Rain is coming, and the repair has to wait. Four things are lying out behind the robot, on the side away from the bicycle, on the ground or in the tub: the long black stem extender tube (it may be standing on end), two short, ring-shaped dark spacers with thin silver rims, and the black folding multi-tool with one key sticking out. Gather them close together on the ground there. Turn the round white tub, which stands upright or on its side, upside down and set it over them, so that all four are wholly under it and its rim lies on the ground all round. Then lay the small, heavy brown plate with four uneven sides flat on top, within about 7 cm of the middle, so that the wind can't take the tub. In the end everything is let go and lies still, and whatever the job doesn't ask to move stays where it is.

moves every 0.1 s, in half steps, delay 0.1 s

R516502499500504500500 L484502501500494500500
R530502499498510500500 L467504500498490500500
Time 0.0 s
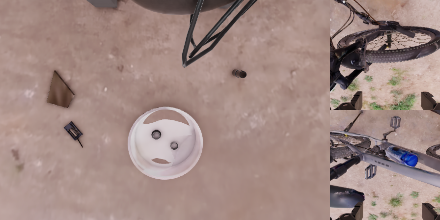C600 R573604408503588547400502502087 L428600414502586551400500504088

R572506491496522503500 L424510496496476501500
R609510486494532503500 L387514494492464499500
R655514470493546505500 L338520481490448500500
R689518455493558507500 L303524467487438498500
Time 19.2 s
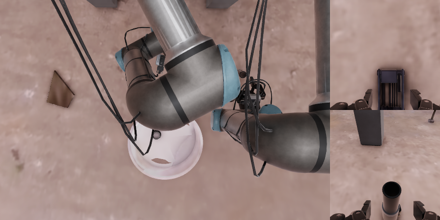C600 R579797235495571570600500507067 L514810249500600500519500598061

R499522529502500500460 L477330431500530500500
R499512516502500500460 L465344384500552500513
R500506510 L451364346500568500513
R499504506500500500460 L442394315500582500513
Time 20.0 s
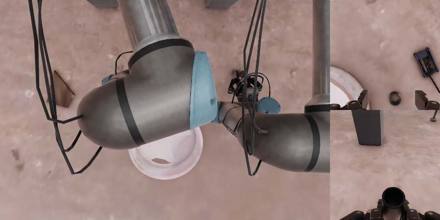C600 R578801239495570571600500507029 L506782218500600500562500578074

L430452271500600500500
L430472271500598500500
L430492273500598500500
L441542314500582500500
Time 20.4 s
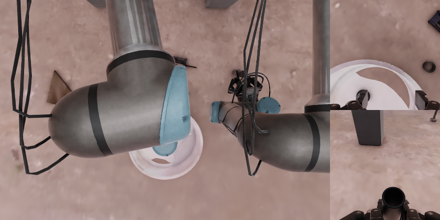C600 R578801239495570571600500507029 L498777190500600500588500547074

L453588356500564500500
L469600408500542500500
L480598447500524500500
L487572474500512500500
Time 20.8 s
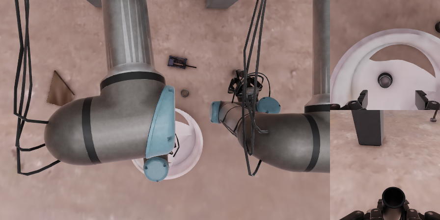C600 R578801239495570571600500507029 L492784171500600500598500520074

L492546487502506500500
L495526495
L498514498
L498508500
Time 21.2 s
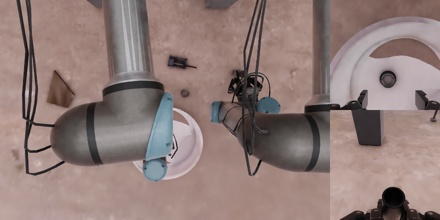C600 R578801239495570571600500507029 L491790169500600500599500516074

L498504500
hold
hold
hold
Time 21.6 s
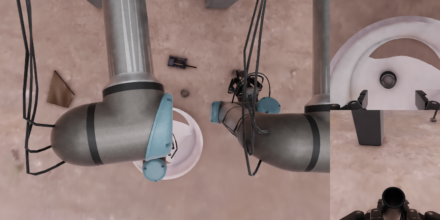C600 R578801239495570571600500507029 L491791169500600501599500516074

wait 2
R500486500 L500516500
R500470500 L500532498
R489432498493508507490 L499572496
R477396494486516515490 L499608494
R445404488468538536490 L499626494
R418422485451558554490 L499634496
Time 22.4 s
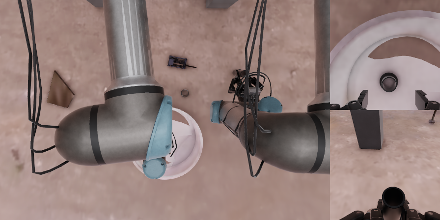C600 R577794239495572569600503504029 L491799168500600501599500516074

R395458481437572568490 L500614498
R378486480431582578490 L500592498
R370504477426588583490 L500560500498500500460
R365516476424592585490 L500536500498500500460
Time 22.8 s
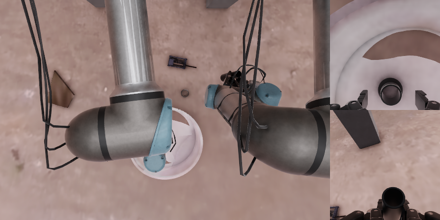C600 R566788238491584553593526475029 L491813168500600501599500516074

R363520476422592585490 L500518500498500500460
R364524480422592585490 L500508498
R364524480422592585490 L500504498500500502460
R364524480422592585490 L500502498500500502460
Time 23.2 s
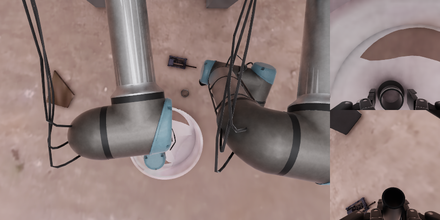C600 R550791234474592531563540433029 L490816168500600500599500516044

R363526482422592585490 L500500500500500502464
R363530482422592585490 L500500502500500500465
R369556483426588583490 L500500502500500500465
R377580484429584578490 L500500502500500500465
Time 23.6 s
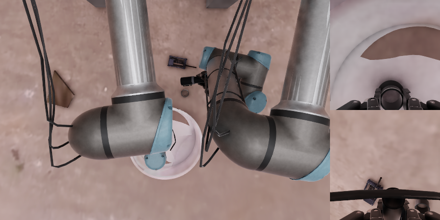C600 R533795232450585516518529406029 L490816168500600500599500516035

R408596488446562559490
R436604493461544542490
R463590497476526525490
R479574498486514513490
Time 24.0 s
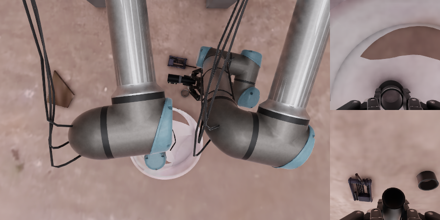C600 R521805231433573514485505401029 L490816168500600500599500515035

R489550498493506507490
R496530499
R498516498
R500508498
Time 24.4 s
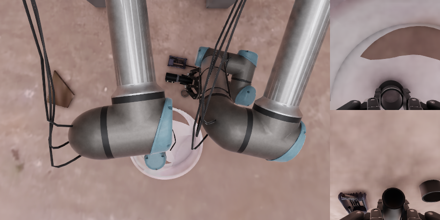C600 R519812231431571514481501402029 L490816168500600500599500515035

R500504498
hold
hold
hold
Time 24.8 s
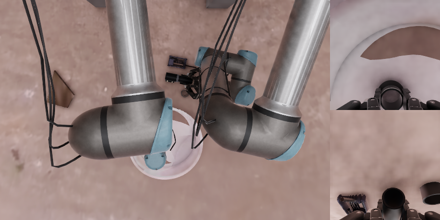C600 R519813231430571514481500402029 L490816168500600500599500515035

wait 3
R500498500500500500515 L500484502
R500496500500500500515 L500468502
R500484500500500500515 L500424502
R500470500500500500515 L502384500
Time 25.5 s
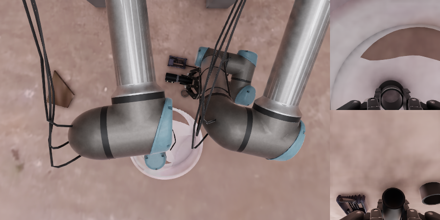C600 R519813231430571514481500402030 L490815168500600500599500515035

R511434496499500496514 L502338502
R521402492499500492500 L503306506
R564380482496500480500 L512300541500508500490
R601368473495500470500 L522304573500514500490
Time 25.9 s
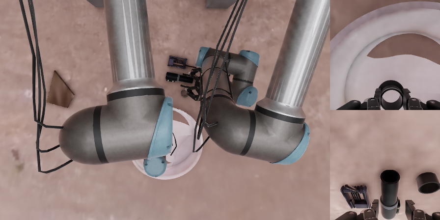C600 R520807230431571513481500402044 L491798168500600500599500515035

R642376464492500459540 L535362626500524500490
R671390458491500451540 L546418664500532500490
R693404454490500445540 L555478691500538500490
R705414452489500441540 L558522705500542500490
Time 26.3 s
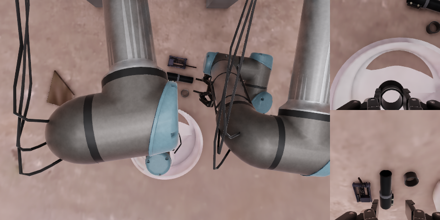C600 R535792225443581511481500402050 L494781181499600500600501507035

R711418451489500441532 L557566701500540500490
R715422451489500439517 L553598692500538500490
R715422451489500439500 L544636661500532500490
R717422450489500439500 L534662628500524500490
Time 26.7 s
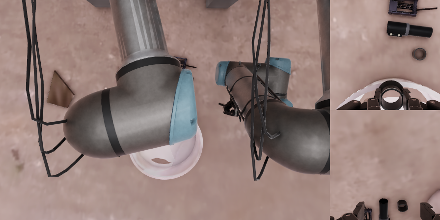C600 R560782219465593506481500402085 L501787204499600500599501490035

R701428453492500443500 L522656585500516500490
R687432456492500447500 L512644553500510500490
R650444464494500456500 L507612529
R617456472494500467500 L503584516
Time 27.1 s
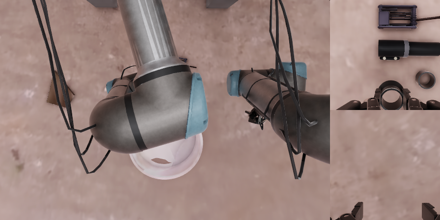C600 R584774213488599502481500402087 L504806216499600500598501482035

R576470480496500478500 L501554508
R546482487497500486500 L501530504
R525490493499500492500 L500516502
R513494496 L500506502
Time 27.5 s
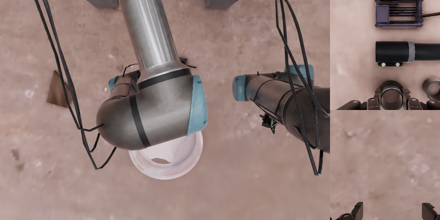C600 R595770211499600500481500402087 L505814217499600500598501481035

R506496499
R504498499
hold
hold
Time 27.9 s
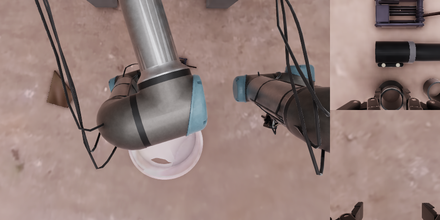C600 R596769210500600500481500402087 L505815217499600500598501481035

hold
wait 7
L500500500500500500515
L500498500500500500515
R485500497500496500463 L500486500500500500515
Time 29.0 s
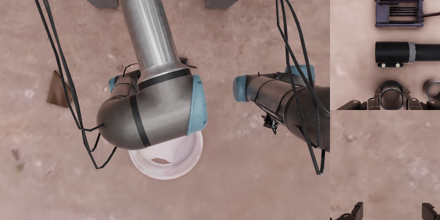C600 R596769210500600500481500402087 L505814217499600500598501481035

R471498495500494500463 L500472500500500500515
R430496486500484500463 L487438498500496500515
R397494480500476500490 L475408498500492500500
R355492472500464500474 L426400493500476500500
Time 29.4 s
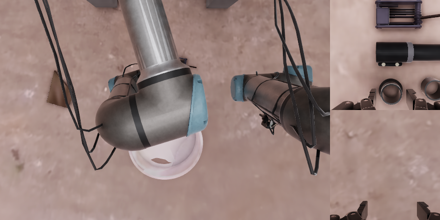C600 R593769210500600500484500401068 L504811217499600500598501481050

R323490465500456500489 L380400489500464500500
R300488461500452500500 L337426485500450500538
R285488460500448500500 L308450482500442500538
R279488459500446500500 L289470482500436500538
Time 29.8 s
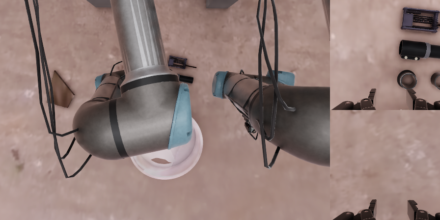C600 R573768206500600501501501400050 L492800216499600500600500495050

R275486458498446500500 L281484481500434500538
R273486458498446500500 L277492480500432500531
R271486459498446500500 L277496480500432500516
R271490459498446500500 L275498482502432500500
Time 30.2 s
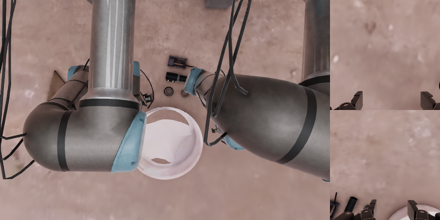C600 R547767201500600500523500403050 L466797213500600500598500522087

R271492459500444500500 L275500484502432500500
R271496459500444500500 L274500487502430500500
R271502459500444500500 L274500485502430500500
R271512461500446500500 L273500481500430500500
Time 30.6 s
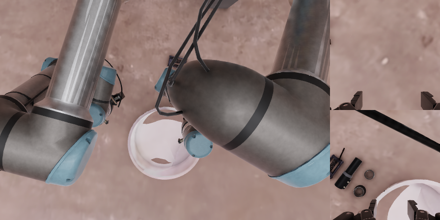C600 R519766196500600500545500411050 L440797211500600500587500549087

R273522462500446500500 L273502481500432500500
R280544463500448500500 L289508482500436500500
R286566464500448500500 L306516483500442500500
R330596472500460500500 L353526488500456500500
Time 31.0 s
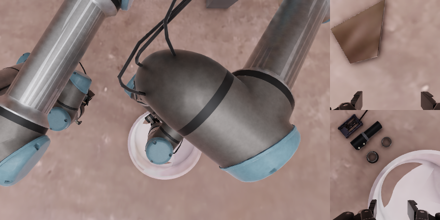C600 R492768191500600500564500423050 L413797208500600500570500572087

R370620479500468500500 L395534491500468500500
R419614488500480500500 L436532497500482500500
R452602495500488500500 L465524500500490500500
R475570496 L482516501
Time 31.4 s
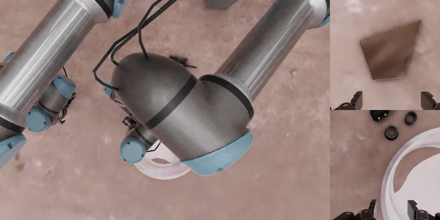C600 R475781188500600500574500433050 L398800207500600500558500581087

R487544498 L492510501
R494524499 L496506503
R496512499 L498504502
R498506498
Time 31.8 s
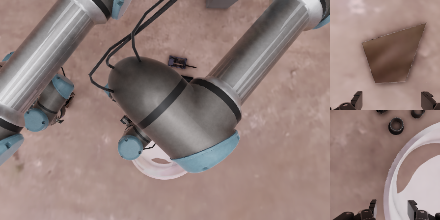C600 R473787187500600500576500435050 L397801207500600500557500582087

R498504500
hold
hold
hold
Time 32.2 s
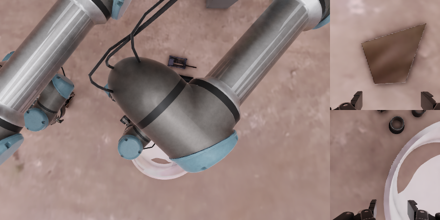C600 R473788187500600500576500435050 L397801207500600500557500582087

hold
R500512498500500500491
R500524498500500500491
R501560496500500500491
R501590496
R501604496
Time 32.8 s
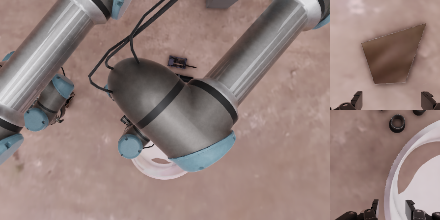C600 R473791187500600500576500435042 L397801207500600500557500582087

R502610498
R502594498
R502578498
R502550500500502500460
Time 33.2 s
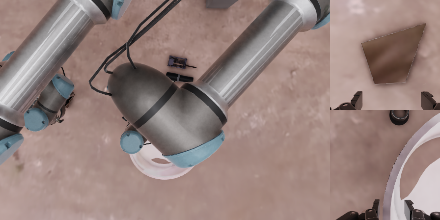C600 R473804187500600500576500435041 L397801207500600500557500582087

R502530500500502500460
R502514500500500500460
R502506500
R502502498500500500471
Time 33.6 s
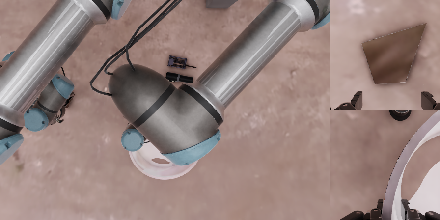C600 R473808187500600500575500434022 L397801207500600500557500582087

R502502498500500500486
R502502498500500500488
R502500498500500500488
R502500500500500500488
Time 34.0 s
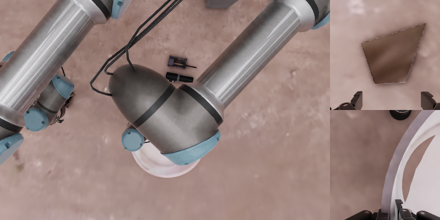C600 R473809187500600500576500434012 L397801207500600500557500582087

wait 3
R500484502
R500468502
R498426502505502503490
R494388501507502507490
R498344511519506517490
R499312518531510523490
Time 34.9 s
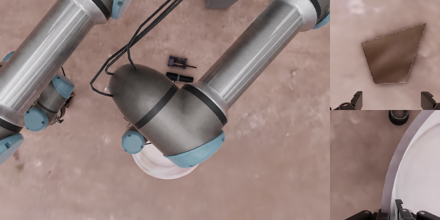C600 R473802187499600502575502434012 L397801207500600500557500582087

R510292535542516531490
R519280549552522537490
R533280569561526542490
R542282586567530545490
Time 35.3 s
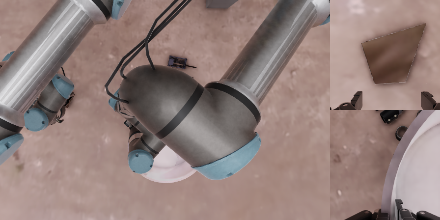C600 R474778191489598518570521432012 L397801207500600500557500582087

R553288600572530550490
R559292611577532555490
R560300619583528562490
R561308621585526566490
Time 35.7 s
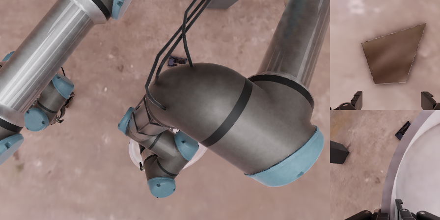C600 R481754203476584549553554435012 L397801207500600500557500582087

R555324612586518572490
R552338604587510576490
R545364591587500578490
R541388582587492578490
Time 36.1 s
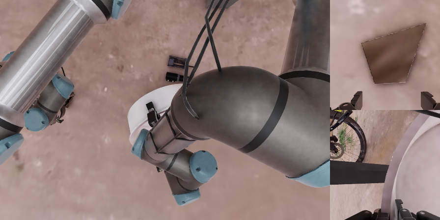C600 R488733218463551578527586457012 L397801207500600500557500582087

R537426570587482576490
R534456563587474574490
R533498559586464570490
R536532561587458565490
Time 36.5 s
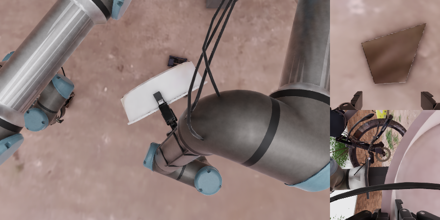C600 R493723228450505586498600493012 L397801207500600500557500582087

R538574564584454560490
R541608570583450554490
R535622559566458541490
R527626548550466527490
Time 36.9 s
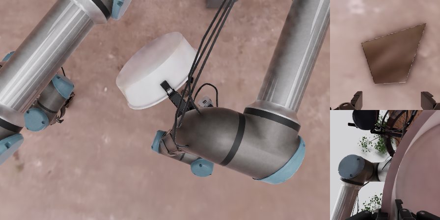C600 R498730236441462571471592525012 L397801207500600500557500582087

R518606531532476517490
R510586521518486509490
R506558511511492504490
R503534506506496501490
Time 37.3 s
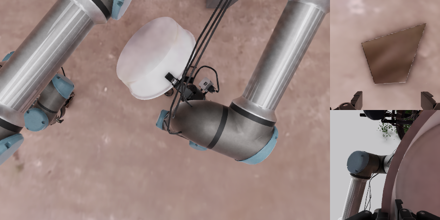C600 R501743241438446556459584536012 L397801207500600500557500582087

R501518504
R500508502
hold
hold
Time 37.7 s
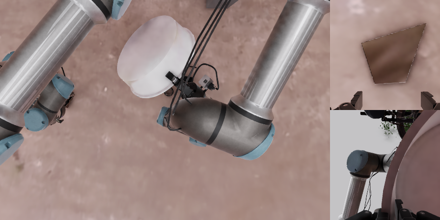C600 R501746241437444554458583537012 L397801207500600500557500582087

hold
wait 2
R509510492496500499514
R518518485493500495500
R519516482488500490516
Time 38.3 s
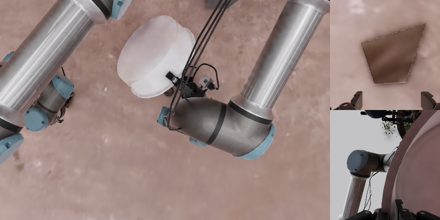C600 R502746241437444554458583537012 L397801207500600500557500582087

R517510483483500483516
R517502483478502480529
R519496484473502476520
R526498485466506480535
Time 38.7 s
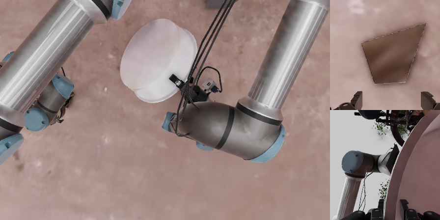C600 R504748239434452558463587532027 L397801207500600500557500582087

R530502486460508483534
R545514488450514493537
R555524490443520500531
R575546486435526514522
